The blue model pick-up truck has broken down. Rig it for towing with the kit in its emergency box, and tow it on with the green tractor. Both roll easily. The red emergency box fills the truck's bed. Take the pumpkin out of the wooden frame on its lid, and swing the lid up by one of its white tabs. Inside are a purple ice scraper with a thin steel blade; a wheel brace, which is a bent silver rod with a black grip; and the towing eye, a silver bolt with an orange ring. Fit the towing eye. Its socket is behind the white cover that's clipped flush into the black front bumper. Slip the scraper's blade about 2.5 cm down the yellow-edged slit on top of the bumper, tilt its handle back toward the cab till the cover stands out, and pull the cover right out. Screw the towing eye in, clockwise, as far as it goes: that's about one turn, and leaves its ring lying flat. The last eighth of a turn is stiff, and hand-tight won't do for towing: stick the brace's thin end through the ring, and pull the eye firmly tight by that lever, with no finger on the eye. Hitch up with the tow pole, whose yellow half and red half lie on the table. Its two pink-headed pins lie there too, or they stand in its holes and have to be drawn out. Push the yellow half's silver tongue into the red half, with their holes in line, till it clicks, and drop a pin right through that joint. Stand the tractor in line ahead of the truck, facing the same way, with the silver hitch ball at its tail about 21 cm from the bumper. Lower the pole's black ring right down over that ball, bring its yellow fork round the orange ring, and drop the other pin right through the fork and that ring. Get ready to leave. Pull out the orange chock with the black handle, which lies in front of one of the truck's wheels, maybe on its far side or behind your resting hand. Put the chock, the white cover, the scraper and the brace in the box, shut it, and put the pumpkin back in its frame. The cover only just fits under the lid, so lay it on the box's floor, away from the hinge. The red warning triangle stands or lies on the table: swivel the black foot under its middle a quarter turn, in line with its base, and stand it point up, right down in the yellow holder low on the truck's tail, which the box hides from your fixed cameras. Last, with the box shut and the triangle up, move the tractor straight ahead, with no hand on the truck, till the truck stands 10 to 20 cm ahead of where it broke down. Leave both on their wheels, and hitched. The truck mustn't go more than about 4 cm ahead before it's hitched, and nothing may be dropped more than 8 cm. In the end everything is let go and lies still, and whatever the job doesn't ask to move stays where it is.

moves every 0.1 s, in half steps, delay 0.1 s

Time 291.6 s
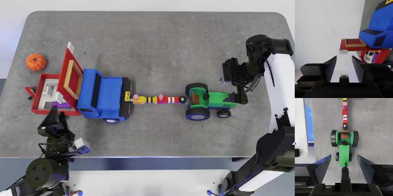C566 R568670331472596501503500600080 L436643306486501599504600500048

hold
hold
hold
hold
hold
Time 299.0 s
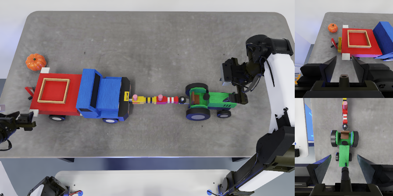C566 R568670331472596501503500600080 L393673315506572569600494498048

L471502541473488497500
L471508543475486498500
L470512552473486497500
L475514546475486498500
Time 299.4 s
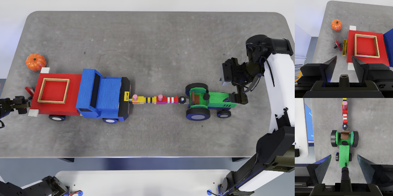C566 R568670331472596501503500600080 L387673326504583556600492505048

L476520540473486497500
L478522538472486496500
L483522530475488498500
L489522521477490499500
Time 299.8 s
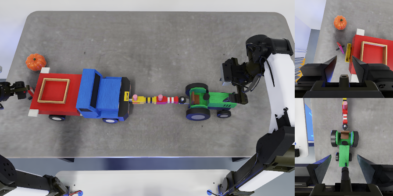C566 R568670331472596501503500600080 L383676336502590543599492512048

L491520518476490501500
L490520515476490501500
L493518507481492500500
L495516504483494501500
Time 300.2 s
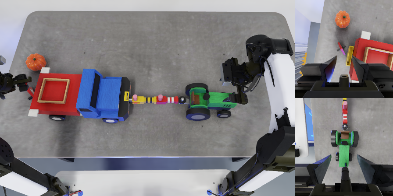C566 R568670331472596501503500600080 L381678340501595531598494517048

L497514505483494503500
L498516506483494503500
L497516505483494503500
L497516505483494503500
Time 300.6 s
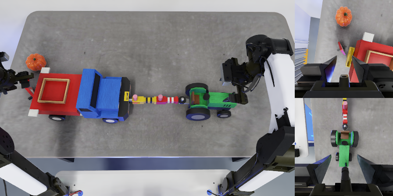C566 R568670331472596501503500600080 L381680343499597523598496520048

L496514502486494503500
L498510496490496501500
L496508495494496501500
L496506495
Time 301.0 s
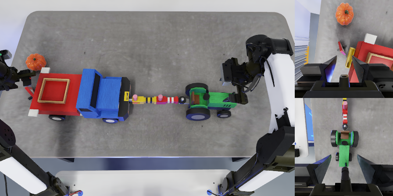C566 R568670331472596501503500600080 L381681344498598517598498522048

L496506495
L496508495
L496508495
L498506496
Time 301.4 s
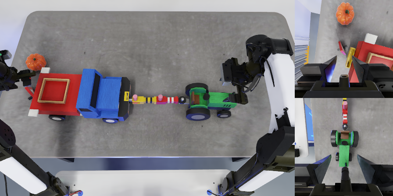C566 R568670331472596501503500600080 L381681343498599517597499522048

L498504499
hold
hold
hold
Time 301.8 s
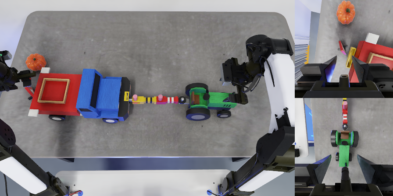C566 R568670331472596501503500600080 L381682343497599516597499523048

hold
L497508505498488499500
L493514507498474499500
L492516509500466500500
L491514513500462500500
L491518513500462500500
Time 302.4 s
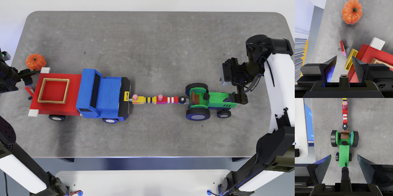C566 R568670331472596501503500600080 L379685344495599514593499538048

L491518511500462500500
L491522511500470500492
L491532511500476500492
L492538512502486501490
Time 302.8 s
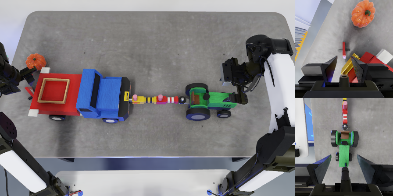C566 R568670331472596501503500600080 L378690346493599512582499557043

L493540510502494501494
L496524507
L498508503
L499500502502500501465
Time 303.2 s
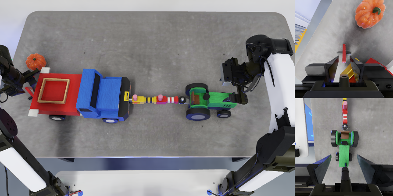C566 R568670331472596501503500600080 L377696347493599512580499560035

L497498501500500500465
L497498501500500500481
L499496502500500500491
L500498500500500500491
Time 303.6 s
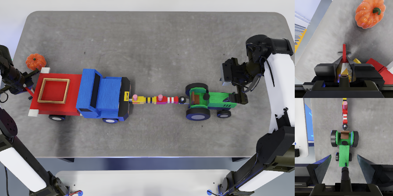C566 R568670331472596501503500600080 L377696347493599512580499560010

L500498500500500500491
L500460500
L500420500
L501438498
L503476492
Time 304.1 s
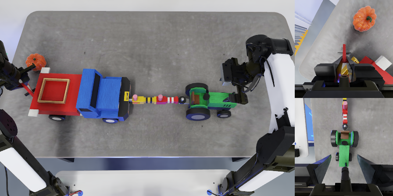C566 R568670331472596501503500600080 L376688348492599513580498560010

L502500494
hold
hold
hold
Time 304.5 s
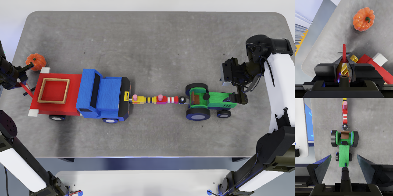C566 R568670331472596501503500600080 L377686347493599512580499560010

hold
R479492496501502510494 L493472493508502496491
R456482490500502519494 L485444486514502493491
R443474489500502526500 L480424480518504490491
R457482489498500521500 L490446489513504492491
R462484489498502521494 L517454489510506488491
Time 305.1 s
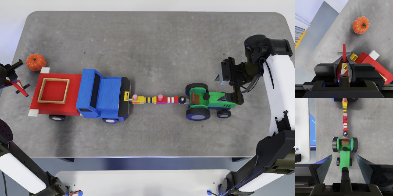C566 R562667330463593502504500600075 L373676345497598520579490560010

R456482490499504523494 L536446485512508482491
R447476489500504529500 L541430484516508479491
R464482493501502520500 L528452490510506485491
R466482494501502520495 L542464491508508484491
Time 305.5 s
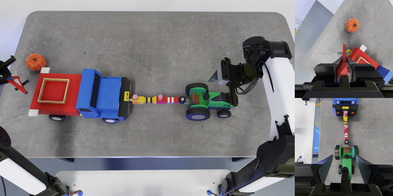C566 R554664328450587502506501600070 L378666342508596527580478556010

R460480495501504524495 L557464490509508479491
R451476494500504529500 L568454487513510477491
R466482497501502520500 L552468491508508484491
R467482495501502520494 L554476490507508483491
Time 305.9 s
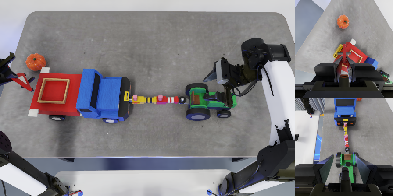C566 R547660327439579504507501600065 L387659340520593532579466551010

R463478495501504524494 L564474490509508479491
R454474494500504529500 L577466488511510476491
R466480497501502520500 L555474493507508483491
R468482498501502520495 L556480491507508483491
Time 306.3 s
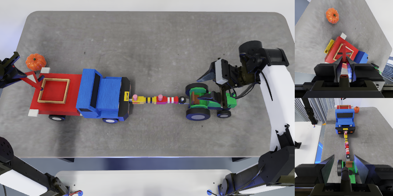C566 R541657326428570505509502600060 L398654339532588535576454545010

R463478495501502524495 L565478488509508479491
R457474493500502529500 L580470488511512476491
R469480496501502520500 L557476494509508482491
R469480496501502520495 L556480491508508481491
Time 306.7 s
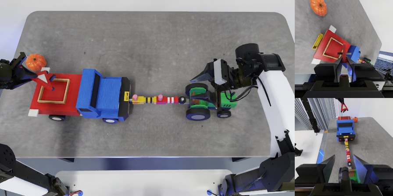C566 R534653325420559506510503599056 L410650337544582537573444539010

R463478495501502524495 L565478488509510479491
R456472495500502529500 L578472487511512476491
R469478499501502520500 L555478493509508482491
R471478497501500520495 L554480490509508482491
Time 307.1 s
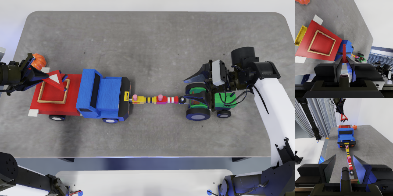C566 R528650323412548507511504599051 L422647334556575537567434532010

R466478494501500524495 L565478488509512479491
R459472493501500527500 L579472485511514476491
R472476499501500520500 L554478490508510481491
R472476499501500520495 L553478489508508481491
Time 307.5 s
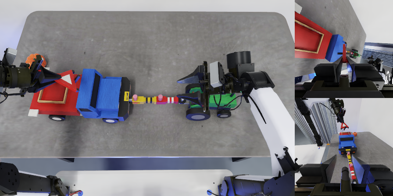C566 R522646322407535508510506599047 L433644332566566536561425525010

R468478494501498524495 L565478485509510479491
R462472492501498527500 L580470481509514475491
R473476497501498520500 L555476488508510481491
R475474498501498520495 L551478488505508482491
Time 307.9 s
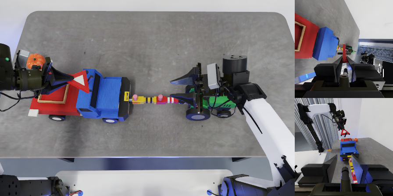C566 R516643320403522506508508599042 L445640329576556533553417519010

R472476496501498524495 L563476484504510479491
R467472492501498527500 L576468478508514474491
R476472496501498520500 L552474486506510480491
R479472496501498520500 L550474485505508482491
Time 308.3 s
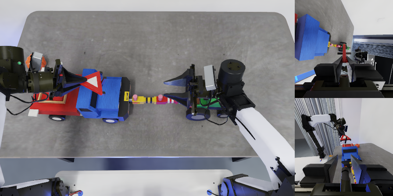C566 R511640319400508505506510599038 L456637326584546529544411514010

R476478494499498523500 L563472481502510479491
R474474492500498526500 L569466478504512476491
R483474496501500520500 L550472485503508481491
R487478498501502517493 L540476486501506484491
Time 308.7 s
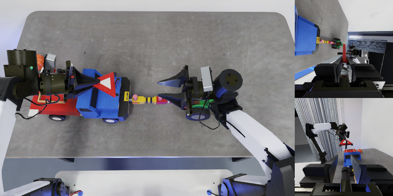C566 R506637317400495502501511599038 L467633322590536524534407512010

R487484498499502516493 L538478486500504486491
R487486498499500516500 L535478487502504487491
R491484499500500514500 L530478491502504489491
R493486500500502512500 L524482492501504491491
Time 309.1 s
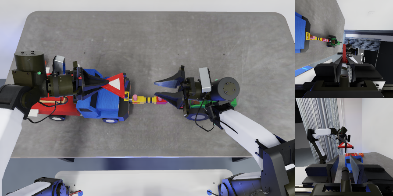C566 R503635317401487500499512599032 L474630320593530522527405513010

R493490500499502509500 L520486492502504494491
R494492501499502509500 L515488491502504494491
R496494502500502507500 L514488493502502494491
R496492499500502507500 L514488493504502493491
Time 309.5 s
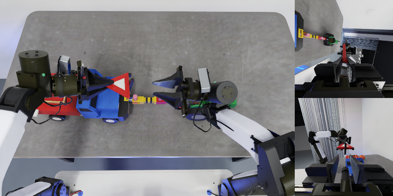C566 R502634316402482500497512599032 L477629319594526520524404514010

R494492501497502508500 L516486494504504493491
R496494502498502506500 L511490495503502495491
R498496503 L505494496
R501496503 L502494497
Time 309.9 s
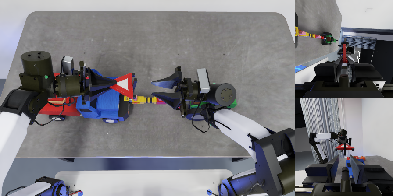C566 R501633316402480499497512599032 L479628319595524519521403514010

R501496503 L502494497
R501496503 L502494497
R501498503 L501496498
hold
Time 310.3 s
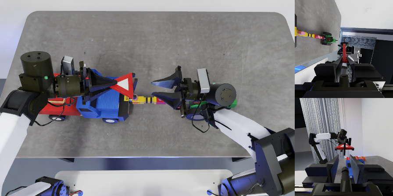C566 R501633316402479500497512599032 L480627318595523519521403513010

hold
hold
hold
R477496502501498503500
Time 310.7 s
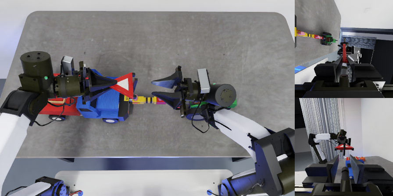C566 R502633316402479500498512599032 L480627318595523519521403513010

R461492501
R465492503502498504500
R472494506503498502494
R473494504503498502494
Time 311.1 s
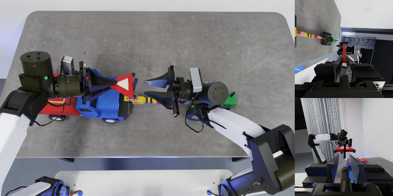C566 R496632316403477498495512599030 L480627318595523519521403513010

R476492501
R480494501
R488496504
R488498504
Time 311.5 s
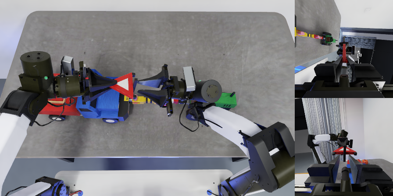C566 R491631316403476497494512599026 L480627318596523519521403513010

R486498503
R484496502
R484496502
R490498501
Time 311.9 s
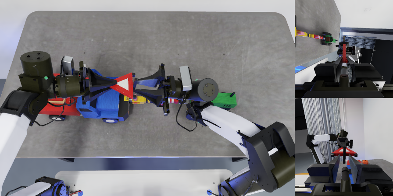C566 R489630316403476497494512599026 L480627318596523519521403513010

R496500502
R497500501500498500474
R497500501500498500474
R497498501502500501489
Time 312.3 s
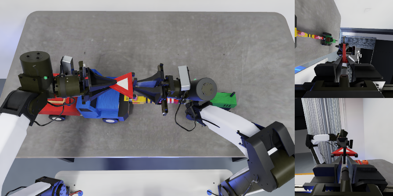C566 R488630316403476497494511599010 L479627318595523519521403513010

R498498499502500501494
R498498499502500501494
R498498499500500500494
R498498499539508502494
R498498499577518503494
R498498499599524503494
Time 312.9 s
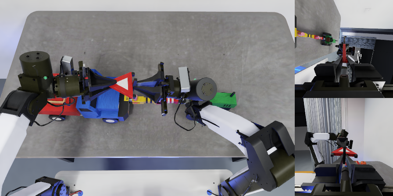C566 R488630317403476497497497600007 L479627318595523519521403512010

R498500499603526503494
R498502499605526504494
R498502499605526504494
R498502499605526504494
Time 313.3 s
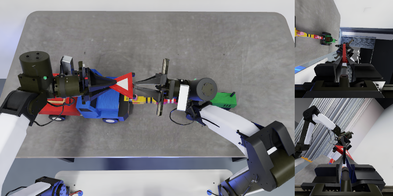C566 R488630317403476496513437577007 L479627318596522519520403512010

R498504499603528503494
R498504499603528503494
R498504499603528503494
R497504501564518501494
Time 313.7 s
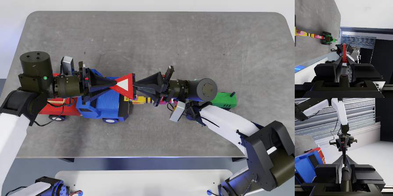C566 R488630317403476496523405519007 L480627318596523518520403513010

R496504499529508500494
R496502495513502499494
R497502493508500498494
R497502493507498500494
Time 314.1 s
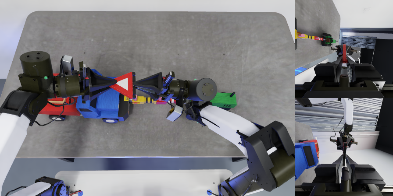C566 R488630318403476497524403501008 L479627319595523520521403510010

R497504493507498500494
R497502493507498500494
R497502493
R497502493 L501500496
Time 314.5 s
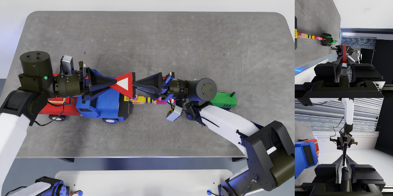C566 R488630318403476497524403499008 L479627319595523520521403511010

R499502494
R499502494
R499502494
R499502494
R499502494
R499502494
R499502494
R499502494
R503502495489496498514
R508504496479492498514
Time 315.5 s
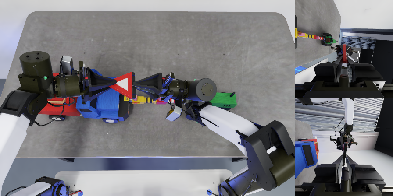C566 R488630318403476497524403498010 L479627318595523520521403514010

R529508500478494497525 L472508506508502513491
R554512516477502499517 L439518520519498526491
R560512518481504500508 L431526517518500531491
R550512518477508495500 L430532512515502532491
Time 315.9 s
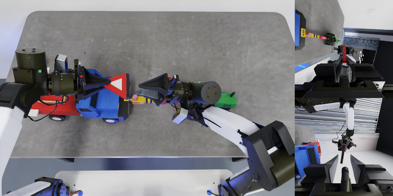C566 R493632315403477493523403502036 L474629319593530518528405515010

R545516520470514487500 L427532512514502533491
R540518524468518484500 L427534512513500535491
R537524527466518483505 L427534509513502535491
R539528528466520483505 L423534512512502537491
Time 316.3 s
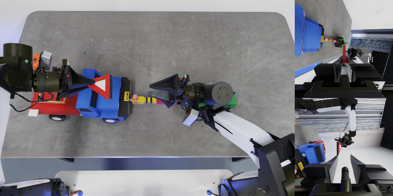C566 R499634316401483499517402508036 L462633322588544520542410514010

R540530526466520483500 L423536512512500537491
R540530526466520483500 L423534512510502535491
R541530525466520483500 L422532513509502534491
R541530525467522481500 L419534514509502534491
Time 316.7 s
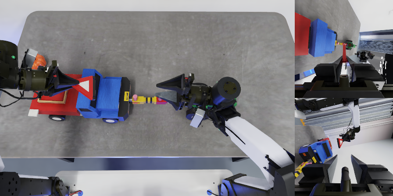C566 R506638318401496509506402521040 L447640325576561523560421513010

R531520523474518488500 L445522507507504526491
R532520521476518489506 L445520507507504526491
R538520522474520488506 L433522511507504529491
R541522522472522484500 L417530513507502533491
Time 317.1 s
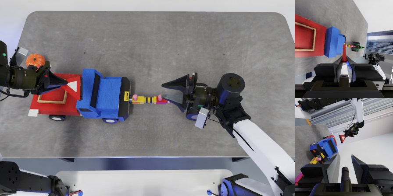C566 R510642319401507516498405530044 L436644327566571524570430512010

R533520519476518489500 L442522508505504525491
R534520517476518489500 L441520509505506525491
R537520520475520486500 L429520513507506529491
R542522520472522484500 L415526513507506533491
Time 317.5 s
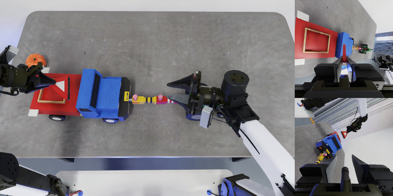C566 R515645321404516521493408539046 L425648329556579526579440512010

R535520516476520489500 L440518508505506525491
R534522513477520487506 L439518510505508525491
R540520516475520486506 L428518515507510529491
R544524517472522484500 L415524516507510533491
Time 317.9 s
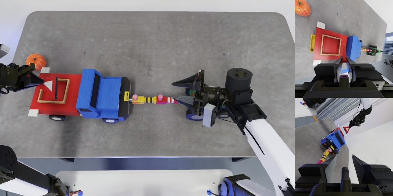C566 R519648322407527526488413548050 L414651332545585527587451511010

R534520513477520487500 L437516512507508526491
R536522511477520487500 L437518512506510528491
R542522513474522485500 L428522515506512530491
R548526515472524481500 L416528519506512535491
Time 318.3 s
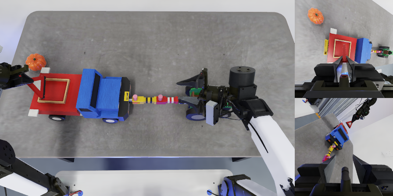C566 R524651323412538529484419556051 L403655334533590528593464507010

R549530513470526480505 L419534518505514537491
R552532512470526480505 L423540519504514538491
R548528510473524482500 L432542515501514534491
R551528510472526481500 L452554511495512533491
